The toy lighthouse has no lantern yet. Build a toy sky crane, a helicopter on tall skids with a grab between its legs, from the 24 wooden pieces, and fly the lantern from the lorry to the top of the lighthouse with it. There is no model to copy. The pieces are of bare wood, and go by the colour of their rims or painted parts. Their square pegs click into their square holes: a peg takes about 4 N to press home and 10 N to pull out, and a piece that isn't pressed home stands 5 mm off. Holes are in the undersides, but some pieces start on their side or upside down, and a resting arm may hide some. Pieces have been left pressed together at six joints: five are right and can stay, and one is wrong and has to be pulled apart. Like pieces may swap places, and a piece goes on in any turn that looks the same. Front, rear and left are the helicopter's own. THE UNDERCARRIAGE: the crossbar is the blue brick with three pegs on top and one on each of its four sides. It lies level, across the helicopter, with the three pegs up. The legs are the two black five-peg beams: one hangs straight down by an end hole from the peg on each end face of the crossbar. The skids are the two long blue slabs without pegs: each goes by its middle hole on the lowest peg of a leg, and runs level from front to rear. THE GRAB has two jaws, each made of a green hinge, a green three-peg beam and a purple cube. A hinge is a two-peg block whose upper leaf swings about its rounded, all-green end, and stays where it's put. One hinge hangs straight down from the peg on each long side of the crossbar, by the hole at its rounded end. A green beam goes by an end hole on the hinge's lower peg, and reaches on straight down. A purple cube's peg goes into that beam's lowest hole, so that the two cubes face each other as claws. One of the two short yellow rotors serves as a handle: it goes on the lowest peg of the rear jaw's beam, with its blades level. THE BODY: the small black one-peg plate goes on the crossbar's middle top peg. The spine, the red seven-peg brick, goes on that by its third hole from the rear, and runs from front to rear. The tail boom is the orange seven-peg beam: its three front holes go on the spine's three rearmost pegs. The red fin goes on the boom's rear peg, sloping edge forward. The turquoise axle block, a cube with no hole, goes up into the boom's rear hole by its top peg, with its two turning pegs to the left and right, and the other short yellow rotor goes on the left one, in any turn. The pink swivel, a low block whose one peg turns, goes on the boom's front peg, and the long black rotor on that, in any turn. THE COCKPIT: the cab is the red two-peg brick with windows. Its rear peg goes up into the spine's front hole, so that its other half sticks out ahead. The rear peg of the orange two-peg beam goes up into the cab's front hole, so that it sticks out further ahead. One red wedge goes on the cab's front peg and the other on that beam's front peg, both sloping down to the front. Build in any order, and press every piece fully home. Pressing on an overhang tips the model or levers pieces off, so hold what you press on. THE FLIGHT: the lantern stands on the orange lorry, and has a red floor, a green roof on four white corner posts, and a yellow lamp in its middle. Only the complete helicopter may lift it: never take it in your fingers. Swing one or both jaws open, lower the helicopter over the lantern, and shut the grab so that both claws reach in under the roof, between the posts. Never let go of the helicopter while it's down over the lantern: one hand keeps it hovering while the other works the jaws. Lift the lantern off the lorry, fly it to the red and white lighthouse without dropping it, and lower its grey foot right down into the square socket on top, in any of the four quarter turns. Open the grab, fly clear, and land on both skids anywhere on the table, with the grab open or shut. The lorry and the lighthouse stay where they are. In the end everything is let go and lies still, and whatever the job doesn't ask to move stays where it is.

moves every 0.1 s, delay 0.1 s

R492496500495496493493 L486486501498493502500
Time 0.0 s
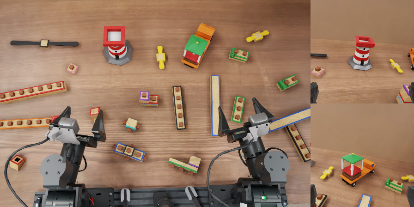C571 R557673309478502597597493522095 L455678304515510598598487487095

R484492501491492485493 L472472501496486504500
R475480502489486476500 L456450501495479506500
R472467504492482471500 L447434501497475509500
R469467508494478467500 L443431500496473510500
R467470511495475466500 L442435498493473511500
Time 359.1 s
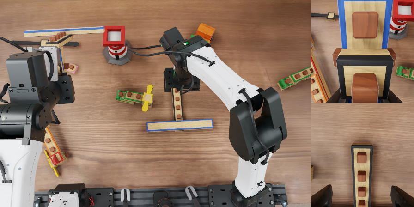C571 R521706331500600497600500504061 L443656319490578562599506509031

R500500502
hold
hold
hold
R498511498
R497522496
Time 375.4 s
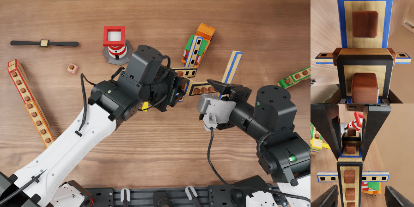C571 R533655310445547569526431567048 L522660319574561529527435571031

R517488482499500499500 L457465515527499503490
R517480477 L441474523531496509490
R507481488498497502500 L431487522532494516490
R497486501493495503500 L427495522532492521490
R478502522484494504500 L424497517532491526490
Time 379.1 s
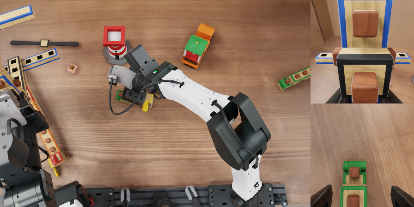C571 R477707329452586515523496597061 L423646304460528587591503541031

R499528493496500497500
R500521495497500498500
R501517496498501498500
R501513495
R502511495
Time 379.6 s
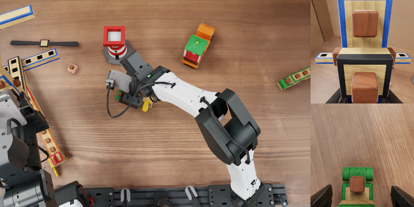C571 R474715328453587514523497597061 L423646304460528587591503541031

R503509495498500498500
R504508495
R504507496
R504506496
R504506496
R504506496
R504506496498500499460
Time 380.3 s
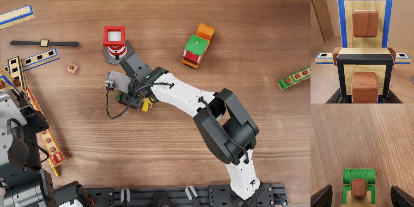C571 R474716328453587513523497597061 L423646304460528587591503541031

R504506496498500499460
R503505496498500499460
R503504497499500499470
R503504497499500499470
R503504497499500499470
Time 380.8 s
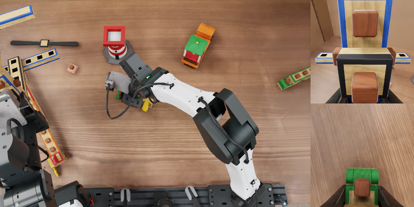C571 R474716328453587513523498597031 L423646304460528587591503541031

R503504497
R503504497
R503504497
R503504497
R503504497
R503504497
R503504497
R503504497
R503491499 L511505508499507497490
R503478502500500500490 L521510517497513493490
R506458499501497502490 L534516524495520489490
R508440497502494505490 L544518527494526486490
R510417492505489510490 L552516524495528484490
R510398494510486516490 L556513521495530483490
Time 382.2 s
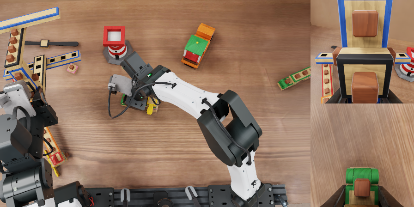C571 R479714322459591505520504598031 L431653311480539590597495524031

R513386489512483520490 L559509516495530482490
R516388482513481521490 L559508511495530481490
R519396474513480520490 L558507500493528480490
R521402469513479520490 L556508490492527479490
R523407463513480521490 L554510476489524478490
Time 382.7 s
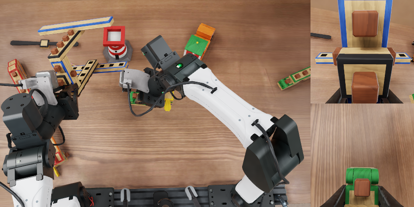C571 R490683313447585499502502600031 L450663316521551584596472493031

R523410461514480522490 L551514466485522477490
R520423461514482521490 L549517457482520476490
R517437462513484519490 L547516453482519475490
R507463472510487515490 L545516449481518473490
R501486479507490510490 L543516447479518472490
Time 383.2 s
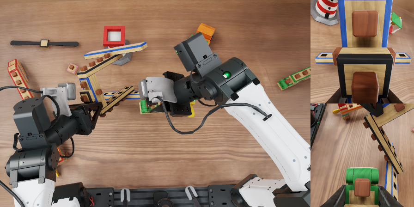C571 R500659299432574496484491598031 L465668304552557564582445483031

R498494488504494507490 L541511447478517472490
R498490493504496506490 L540505447479516471490
R498483495505497506490 L538500458482515473490
R499481495505497506490 L535498467484513474490
R499482494505497506490 L534496483487512477490
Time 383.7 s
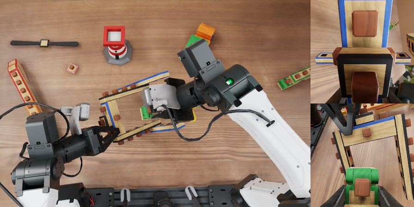C571 R500661297431572493480490597031 L477672288575552541561421489031

R499482495504497506490 L532497495489510479490
R499483495504498505490 L533496498489509481490
R499488497503499504490 L532499496486509482490
R499492499502500502490 L530500491485509484490
R499496500 L527501489484509486490
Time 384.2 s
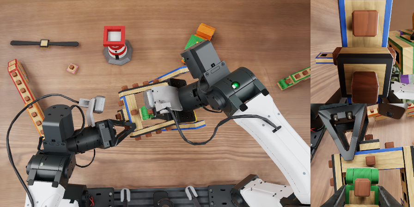C571 R500658295428569494478486597031 L489668292588535533542411482031

L518505487485507490490
L509507487488505494490
L504508488491504497490
L503507489494504498490
R500499501 L503507489496505498490
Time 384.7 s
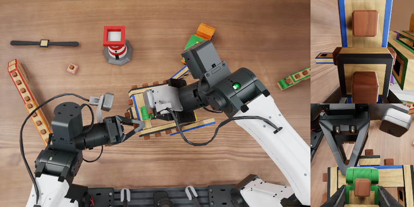C571 R500657295428569494478485596031 L493667292591530527534406490031

R500499502 L502507489497505498490
R500498502 L502506490497504498490
R500498501 L502502493499503499490
R500499501 L501500496
L500499498
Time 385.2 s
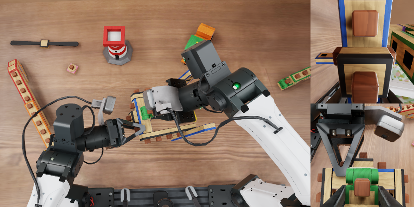C571 R500657295427569494478485596031 L494669290593529523532405492031

hold
hold
hold
hold
hold
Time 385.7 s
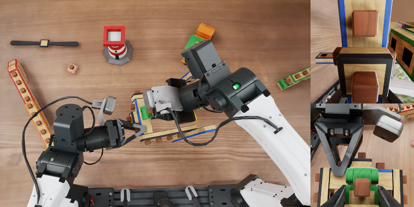C571 R500657295427569494478485596031 L494669290593529522531405492031

L499497500500499504490
L498493500499498507490
L499487504502498506490
L501478510508498503490
L502481509508499501490
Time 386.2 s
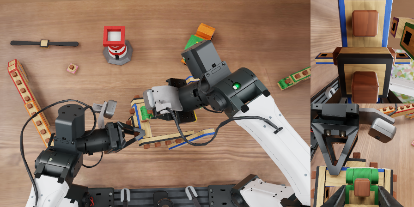C571 R500657295428569495479485596031 L494671288591535520536407499031

L501486506505499501490
L501487506504499501490
L501486506504499501490
L501485507505499500490
L502484507505499500490
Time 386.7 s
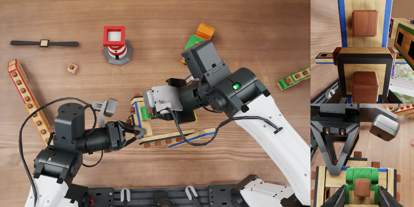C571 R500657295428569495479485596031 L494669288591536521537407497031

L501488505503499500490
L501493504
L500496503
L500496503
L501496503
L501496503
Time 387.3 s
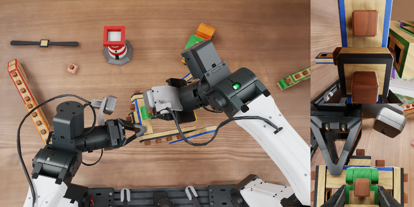C571 R500657295428569495479485596031 L494666289591535522537407494031

L500498502
L500499501
hold
hold
L499498502
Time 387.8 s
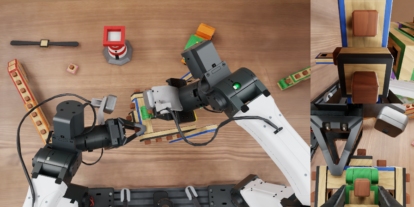C571 R500657295428569495479485596031 L494666289591535522538408494031

L499498503501499500490
L499499502
hold
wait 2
R502507502499501498490 L504486497504503498490
R503514503498502495490 L509471493508507495490
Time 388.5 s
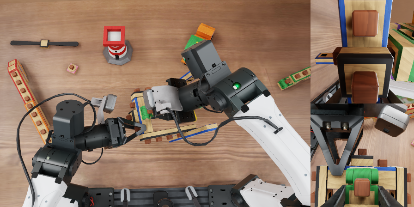C571 R500657295428569495479485596031 L494665290591535523537407494031

R507527505497503490490 L511455485514512491490
R510540507495504485490 L513442476520518487490
R510540506495504485490 L511447477519517488490
R510540506495504485490 L511449477519517489490
R510541506495504485490 L511449476518517489490
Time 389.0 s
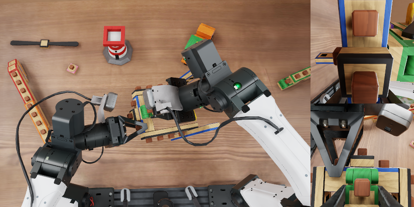C571 R500656295427568495479484596031 L495663290591534523537407492031

R510541506495504485490 L511449476518517489490
R506526503496502491490 L506470486511510493490
R502511501498501497490 L502491496503503498490
R500503500499500499490 L499501499499500500490
R499496498499499502490 L497512502496497502490
R499497499 L497511502497497502490
R499497499 L497511501497498502490
R499497499 L497511501497498502490
R499497498 L498510501497498502490
R499497498 L498510500497498502490
R499497499 L498510500497498502490
R499497499 L498510501497498502490
R499497498 L498510500497498502490
R499497498 L498510500497498502490
R499497498 L498510500497498502490
R499497498 L499509500497499502490
R499498498 L499509500497499501490
R499498499 L499508500498499501490
R499498499 L499507500
R499497500 L499506501
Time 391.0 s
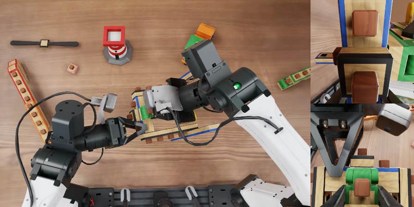C571 R500656295427568494478485596031 L495663289591534523537407492031

R499497500 L499505501
R499496500 L499505501
R499497500501500501519 L499504501
R500497500501500501519 L499504501
R500497500501500501516 L499504501
R504509502500501497500 L502487500503502497490
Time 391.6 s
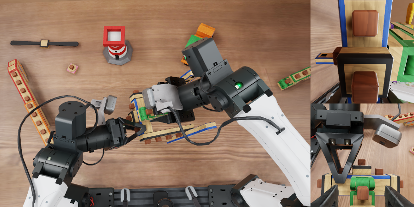C571 R499653294424565493477483596048 L494670290588541524542409500031

R504514504500502495500 L505476497507505495490
R504514504500502494500 L505476497507505494490
R512509505499502494500 L505477497506505495490
R519503506498502494500 L504480498505504496490
R526490508499502496500 L503486499504503497490
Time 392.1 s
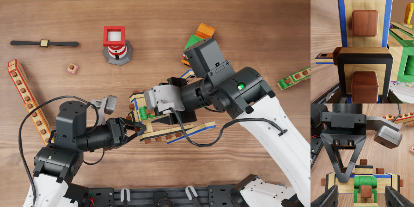C571 R501653294426566493478485596048 L494668290589539524540409499031

R528478511502502498500 L501494499
R532472518505506499513
R535470524507511498513
R543469533508520496506
R550468538509528494500
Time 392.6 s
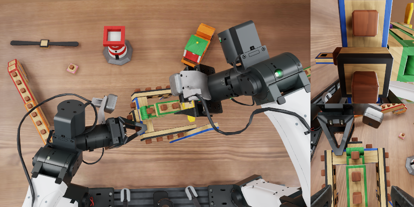C571 R515643300428569504489483598061 L495665290590536523538408496031

R558467538510535492500
R564466533509539492500
R569462523508542493500
R572460517508544494500
R572461510508545496500
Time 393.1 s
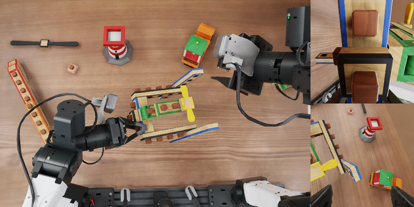C571 R538628315445569546531466589061 L495665290590536523538408495031

R572463505508545497500
R567477510504544500500
R562489517500542503500
R556513533495540507500
R551531545491539509500
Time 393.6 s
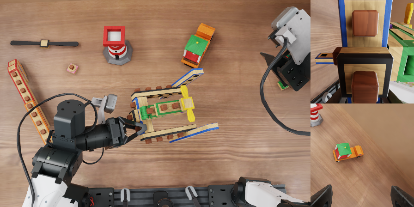C571 R562615321479563575571457556061 L495665290590536523538408495031

R548553550487539512500
R548567550485540514500
R549571544486541514500
R549571538488542513500
R549574531490543512500
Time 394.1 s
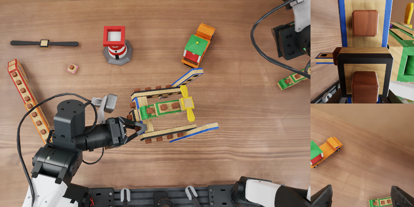C571 R578632343503568573594472522061 L495665290590536523538408495031

R549577526491543511500
R549581517493544511500
R549582512494545510500
R548584502496546509500
R548585497497546507500
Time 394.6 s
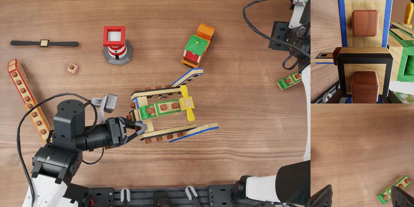C571 R593659356526574562596486476061 L495665290590536523538408495031

R546586486499547506500
R545585480500547504500
R542582470502547503500
R540578464504546501500
R534569459504542499500
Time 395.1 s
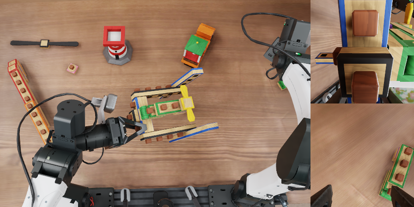C571 R609690355548575545572496430061 L495665290590536523538408495031

R530560457504539498500
R521539467502528497500
R515522476500518497500
R510510485499511497500
R509508487498507497500
